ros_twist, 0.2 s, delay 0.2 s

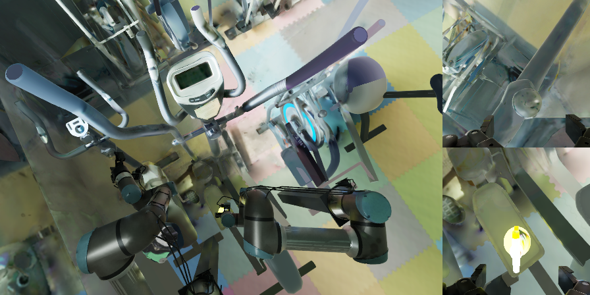R 194 133 517, 0 1 -100, -56 -83 -1, 87. L 783 476 918, 80 20 -57, -50 74 -45, 88. Camera 357 71 2074, 16 -10 -98, -52 -85 0

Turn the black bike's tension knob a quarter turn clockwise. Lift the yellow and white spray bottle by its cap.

right_twist: {linear: {x: 0.001, y: -0.001, z: -0.008}, angular: {x: 0.00, y: 0.00, z: 0.00}}
right_gripper: {position: 0.087}
left_twist: {linear: {x: 0.006, y: 0.002, z: -0.003}, angular: {x: 0.00, y: 0.00, z: 0.00}}
left_gripper: {position: 0.088}
